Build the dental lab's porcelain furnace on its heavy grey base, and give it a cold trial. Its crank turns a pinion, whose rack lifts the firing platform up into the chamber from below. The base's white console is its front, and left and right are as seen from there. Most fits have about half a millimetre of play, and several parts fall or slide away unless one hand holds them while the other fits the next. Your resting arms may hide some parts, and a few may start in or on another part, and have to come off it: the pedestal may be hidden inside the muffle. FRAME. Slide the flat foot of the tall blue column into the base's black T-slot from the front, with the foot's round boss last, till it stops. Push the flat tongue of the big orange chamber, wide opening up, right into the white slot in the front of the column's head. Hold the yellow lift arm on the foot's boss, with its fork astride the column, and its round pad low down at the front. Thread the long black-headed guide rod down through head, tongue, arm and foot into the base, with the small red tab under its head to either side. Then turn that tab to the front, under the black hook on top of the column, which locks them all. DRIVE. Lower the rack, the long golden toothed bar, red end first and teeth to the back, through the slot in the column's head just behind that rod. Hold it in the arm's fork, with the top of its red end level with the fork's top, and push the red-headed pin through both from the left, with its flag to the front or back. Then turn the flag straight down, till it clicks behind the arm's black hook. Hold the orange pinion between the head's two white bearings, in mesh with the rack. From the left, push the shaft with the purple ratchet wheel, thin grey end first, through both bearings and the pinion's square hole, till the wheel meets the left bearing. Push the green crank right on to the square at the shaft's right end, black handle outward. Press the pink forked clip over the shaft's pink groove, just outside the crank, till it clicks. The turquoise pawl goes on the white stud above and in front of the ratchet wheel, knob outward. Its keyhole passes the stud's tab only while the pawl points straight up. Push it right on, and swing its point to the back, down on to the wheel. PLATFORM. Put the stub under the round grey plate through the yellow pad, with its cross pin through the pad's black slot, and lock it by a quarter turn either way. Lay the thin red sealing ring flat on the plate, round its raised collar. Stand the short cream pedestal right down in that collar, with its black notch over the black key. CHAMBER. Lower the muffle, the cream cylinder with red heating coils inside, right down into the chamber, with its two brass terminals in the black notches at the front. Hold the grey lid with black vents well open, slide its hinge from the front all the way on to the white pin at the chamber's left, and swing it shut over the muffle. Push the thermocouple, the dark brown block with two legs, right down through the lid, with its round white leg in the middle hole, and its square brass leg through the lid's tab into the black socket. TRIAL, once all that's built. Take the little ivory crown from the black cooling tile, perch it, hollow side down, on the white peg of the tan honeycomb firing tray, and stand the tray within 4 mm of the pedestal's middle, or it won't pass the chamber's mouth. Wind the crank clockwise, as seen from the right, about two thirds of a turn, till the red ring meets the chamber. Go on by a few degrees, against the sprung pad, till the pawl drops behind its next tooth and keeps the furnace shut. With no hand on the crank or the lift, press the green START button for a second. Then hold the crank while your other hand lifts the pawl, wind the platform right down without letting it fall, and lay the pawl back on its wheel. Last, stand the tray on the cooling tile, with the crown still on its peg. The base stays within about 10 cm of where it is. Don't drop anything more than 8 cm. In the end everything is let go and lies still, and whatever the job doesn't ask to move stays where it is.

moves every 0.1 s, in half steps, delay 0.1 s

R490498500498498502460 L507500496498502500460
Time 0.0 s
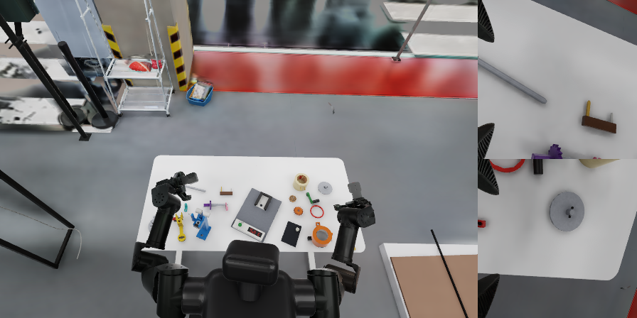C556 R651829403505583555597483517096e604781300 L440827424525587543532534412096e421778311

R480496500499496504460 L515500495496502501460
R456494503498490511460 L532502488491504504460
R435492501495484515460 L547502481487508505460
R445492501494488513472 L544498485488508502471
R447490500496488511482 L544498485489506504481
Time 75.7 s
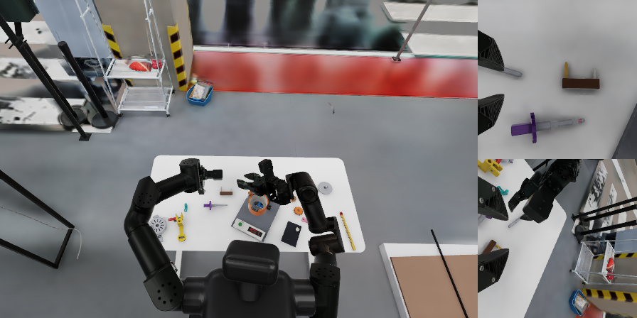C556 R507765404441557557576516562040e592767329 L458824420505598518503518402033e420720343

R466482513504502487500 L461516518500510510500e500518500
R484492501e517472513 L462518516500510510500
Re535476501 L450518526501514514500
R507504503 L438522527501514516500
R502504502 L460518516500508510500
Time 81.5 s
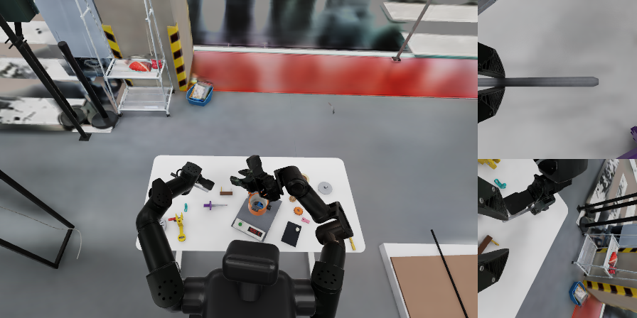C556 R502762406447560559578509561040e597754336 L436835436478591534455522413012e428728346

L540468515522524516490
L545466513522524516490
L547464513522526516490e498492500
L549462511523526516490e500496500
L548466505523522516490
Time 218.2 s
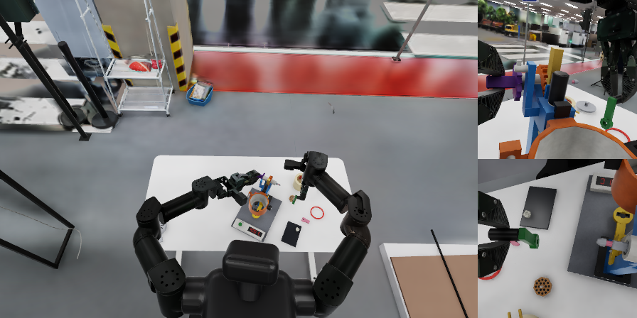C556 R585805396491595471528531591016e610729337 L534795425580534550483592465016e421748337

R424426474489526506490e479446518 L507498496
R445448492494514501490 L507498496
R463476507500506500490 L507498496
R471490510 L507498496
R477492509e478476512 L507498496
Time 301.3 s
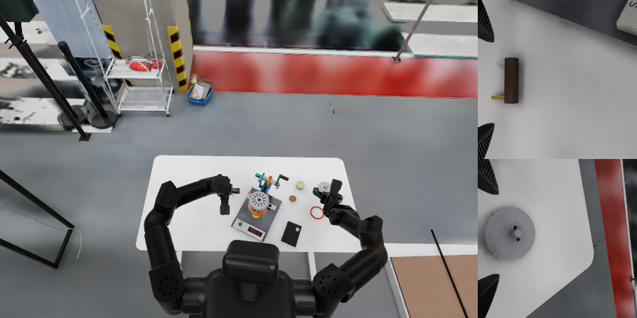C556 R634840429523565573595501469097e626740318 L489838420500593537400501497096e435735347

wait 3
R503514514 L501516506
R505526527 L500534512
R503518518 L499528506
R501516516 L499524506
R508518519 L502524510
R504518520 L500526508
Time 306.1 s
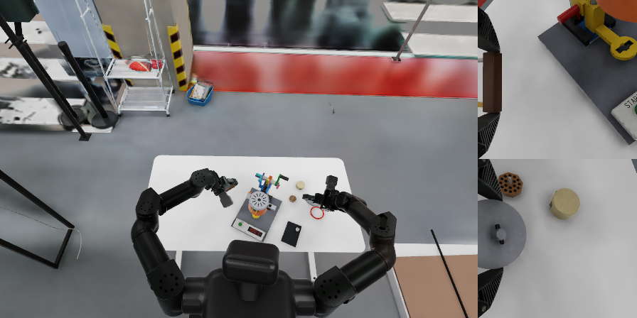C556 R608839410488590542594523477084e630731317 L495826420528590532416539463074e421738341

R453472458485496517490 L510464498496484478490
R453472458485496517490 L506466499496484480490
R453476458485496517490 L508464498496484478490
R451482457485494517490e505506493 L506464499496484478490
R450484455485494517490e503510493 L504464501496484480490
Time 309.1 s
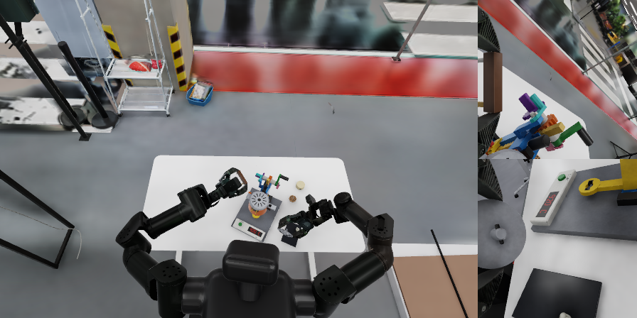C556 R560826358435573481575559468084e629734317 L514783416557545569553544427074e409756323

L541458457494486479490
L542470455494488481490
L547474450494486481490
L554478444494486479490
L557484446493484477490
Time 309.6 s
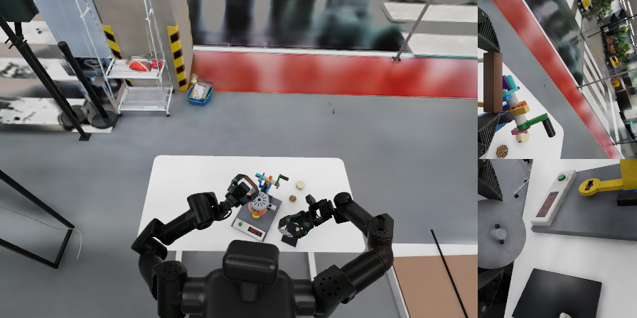C556 R560826358435573481575559468084e629734317 L525774404553538576572528436074e423771321

L557492448493482475490
L545498461494488481490
L540506464492486481490e561544459
L536508466490480480490
L538512464490488482490
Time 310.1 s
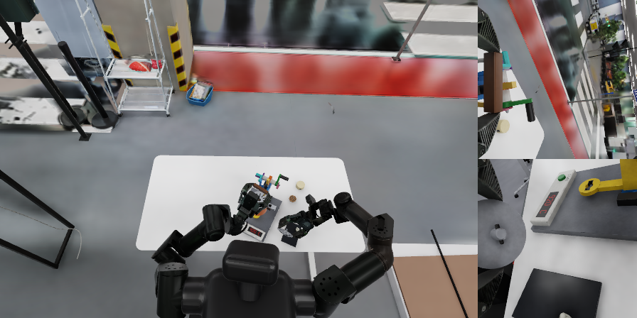C556 R560825358435573481575559468084e629734317 L535772394546533583585511449074e439783314

L522520479494494491490
L508526490497496495490e488502492
L509528492497496496490e483498497
L505526495498496498490
L507516495
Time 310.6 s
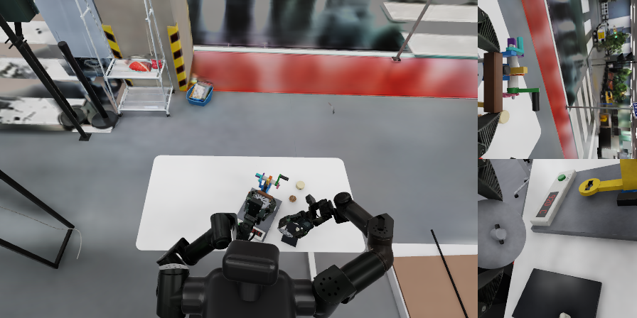C556 R560825358435573481575559468084e629734317 L539777390543533584589502454074e442787308

L503516495
L503516495498498498490
L505516495
L505516495498498498490e491496504
L504510497e488492511
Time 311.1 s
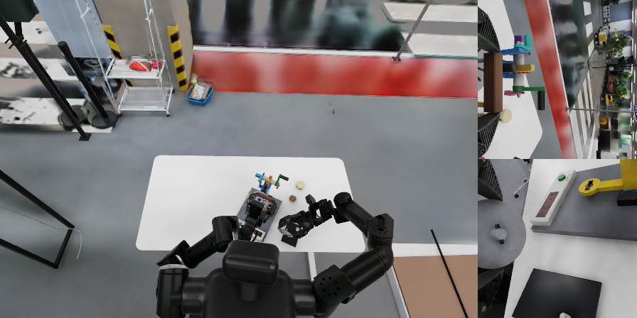C556 R560825358435573481575559468084e629734317 L540781389542533585590500456074e442788306

hold
hold
hold
hold
L500504500
L500510500498500500490
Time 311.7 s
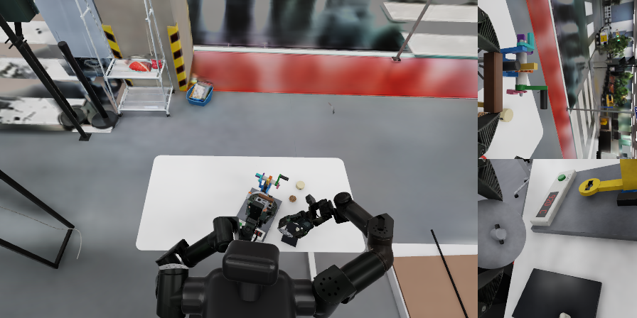C556 R560825358435573481575559468084e629734317 L540782389542534584590500456074e441787307

L498514500496500503490
L500516500
L500514502
L500510500e487494507
L500508498e485492507
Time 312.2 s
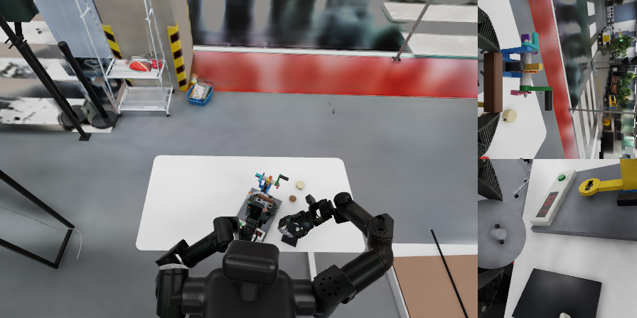C556 R560825358435573481575559468084e629734317 L540785389541535584590500456074e440787307

L500506500
L500510500
L500512500
L500512498
L502510498
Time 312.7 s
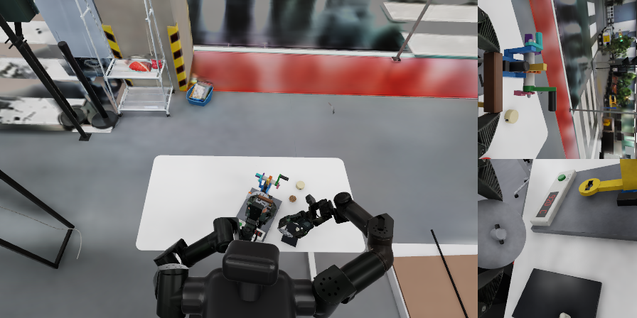C556 R560825358435573481575559468084e629734317 L540787389541535584590500456074e438786308

L500510500
L500512500
L500516498
L500520498
L500520498
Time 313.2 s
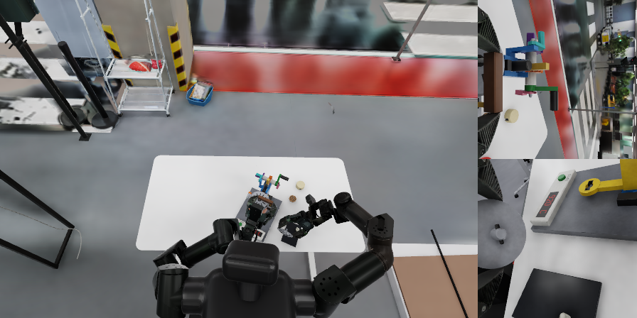C556 R560825358435573481575559468084e629734317 L541788389542534584590500456074e438787307

L500500500500500500490
hold
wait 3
L500508498498500502490
L500514498499498504490
L498518498
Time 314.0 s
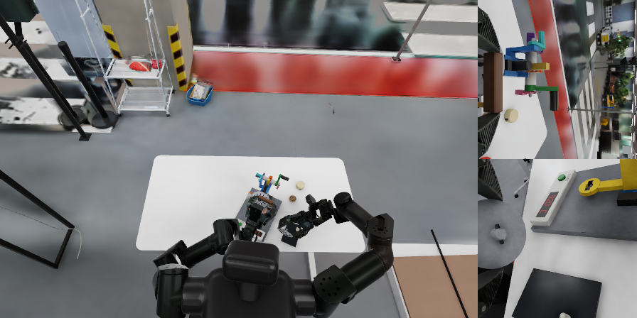C556 R560825358435573481575559468084e629734317 L541788389541534584590500456074e438787307

L498524498
L498522500
L498528498
L496532499
L500514498
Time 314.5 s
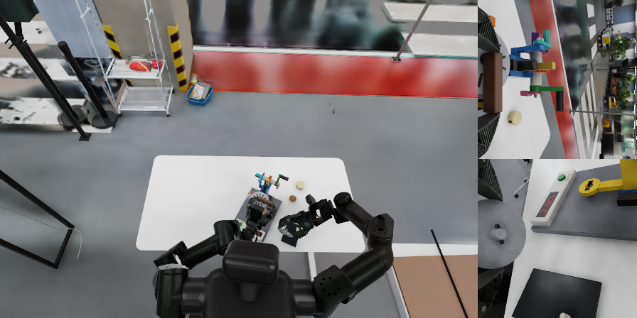C556 R560825358435573481575559468084e629734317 L540792389540535585590501457074e438787306

L500510498
L500508498
L500508498
L500508498
L500508498
L500506500
L500506500
L498506498
L500504500498500500514
L500500500500500500512
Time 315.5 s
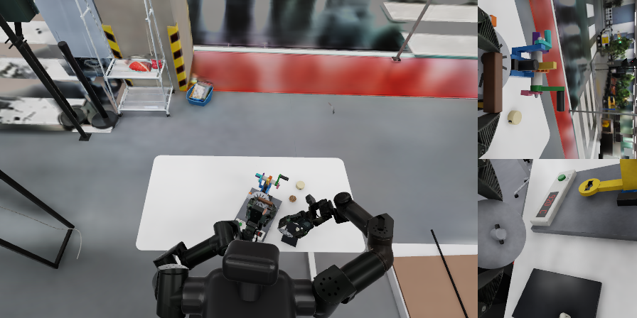C556 R560825358435573481575559468084e629734317 L541792389540534585590501457074e438787306

L500500500500500500511
L502492500500500500505
L502492502
L503490504
L501488504
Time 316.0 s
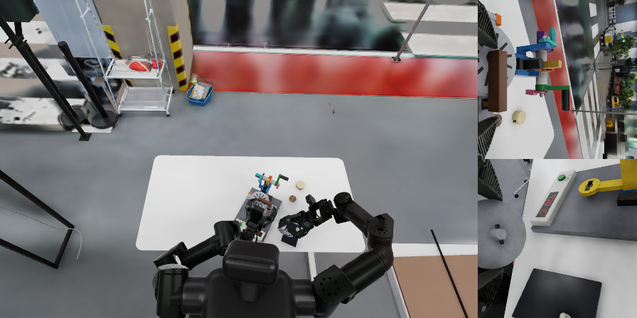C556 R560825358435573481575559468084e629734317 L541794389540536584590501457085e438787306

L501490504
L500492502
L500494500
L500496500
hold
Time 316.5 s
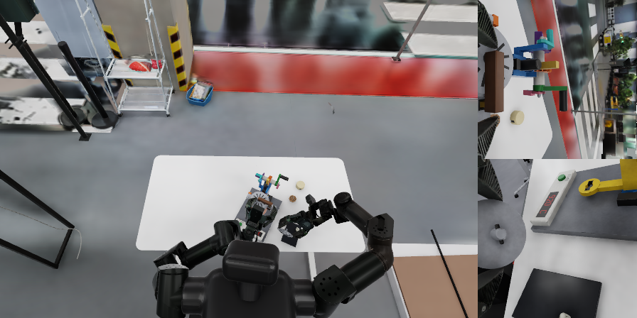C556 R560825358435573481575559468084e629734317 L541793389540536584590501457085e438787306

hold
hold
L496496491500500500511
L493492483500500500511
L482486461500502500509
L473482444500502500505
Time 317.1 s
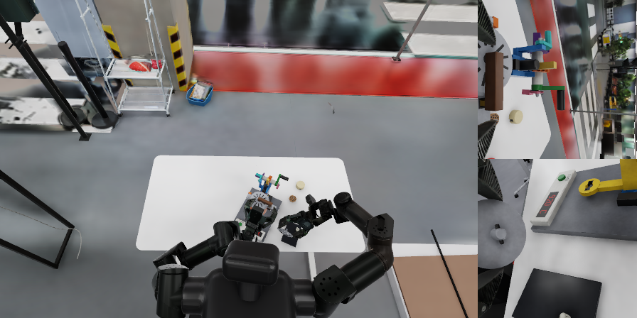C556 R560825358435573481575559468084e629734317 L539791387540535585590501457093e436787305

L479486453
L484490471506510491500
L482488481513520483500
R493494504501500504490 L475500485515522485500
R485490507502502508490 L476502491519520484500
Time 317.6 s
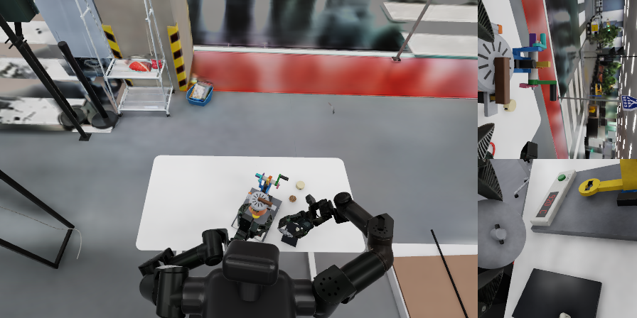C556 R560825358434573481574559468084e629734317 L535785379552524582585496448096e423784298

R469476510502506520490 L474514481522518486500
R456466513504510530490 L471528469522516488500
R454460507505512534490 L475534458524514489500
R457456500505512534490 L479536453527510491500
R462452493504514532490 L485534456524508489500
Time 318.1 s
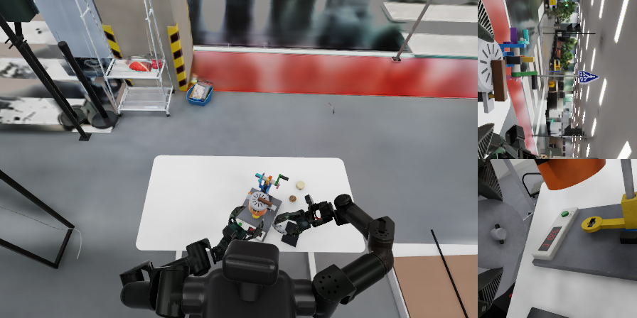C556 R550817360418556489556575466084e630736314 L529784373565495576576498435096e409779288

R464448491504516532490 L489532463524506487500
R465446489502514532490 L490528471523508483500
R463446489502514532490 L492528471522512479500
R464448493503514534490 L487530464520512480500e551534488
R466448494503512534490 L485532454518514480500e553532490
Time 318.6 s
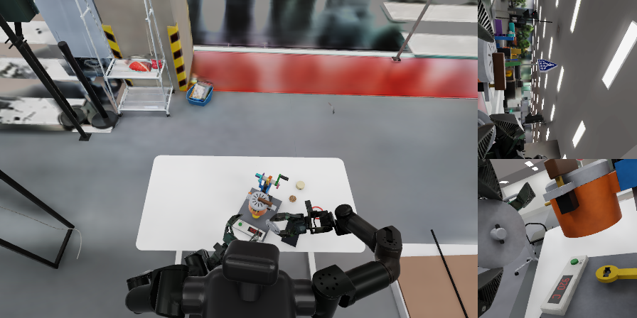C556 R540802359404529502526589464084e634737307 L526788364568466566570502429096e415783283

R465456501502512532490 L489526474510506490500
R466458505500512533490 L499518494
R469468508501510535490
R468472514503508534490
R469482518500508533490
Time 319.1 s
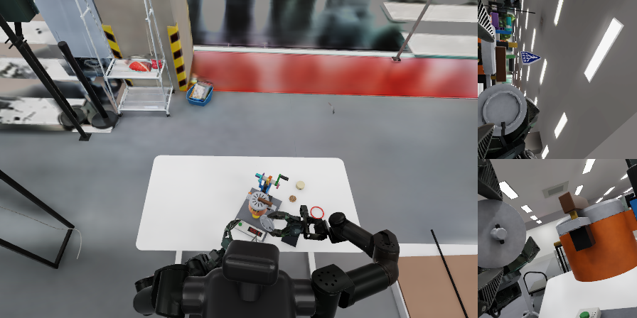C556 R532790360401498513493593465084e633742305 L524791359568458560567502426096e421787282

R473486518500508531490
R482496510500506520490e481536506
R485496509502506518490e481536506
R488494513500506522490
R486498511500504520490
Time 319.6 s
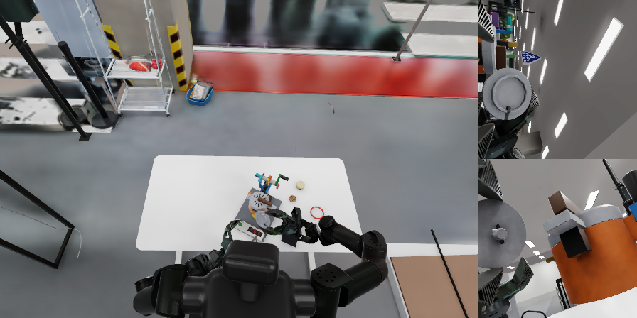C556 R528787364405475519470589467084e628751309 L524791359568458560567502426096e421787282

R487498507500502512490
R489498506501504514490
R490498510500506520490
R485502509498504523490
R487502505499502515490
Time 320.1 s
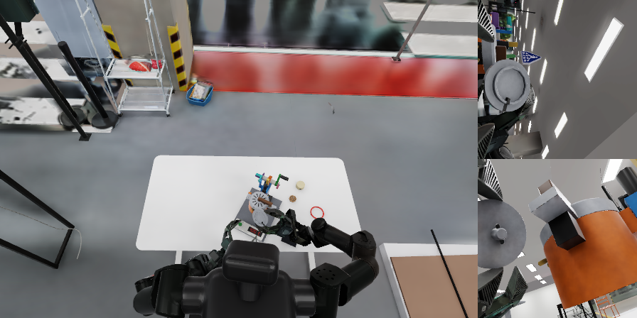C556 R526786366411460523454583469084e623757311 L524791359568458560567502426096e421787282

R492502502
hold
hold
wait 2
L513494512498502500500
L525488524
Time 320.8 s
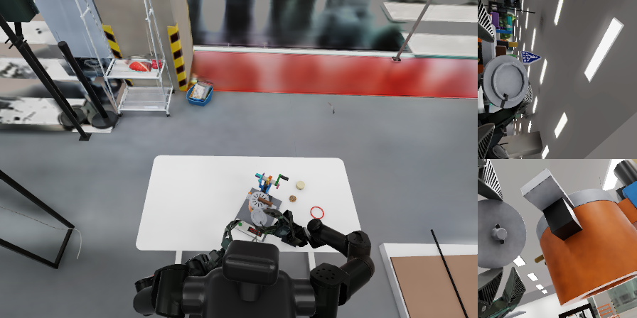C556 R524786367413456523451581469084e620760312 L524791359568458560567502426096e421787282

L527478525
L524482520
L520486517
L517488513
L514490511
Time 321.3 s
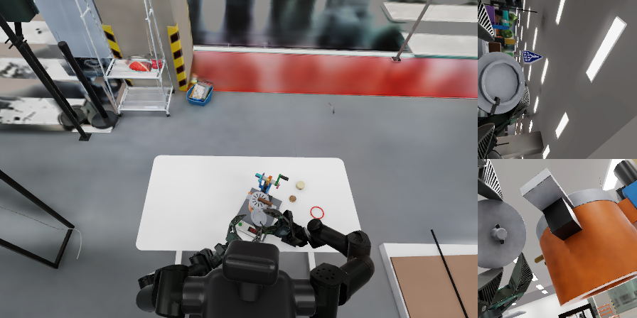C556 R524786367413456523451581469084e620760312 L530788365568459560567502426096e424788285

L512492510
L512494508
L512494508
L512492508
L507494505
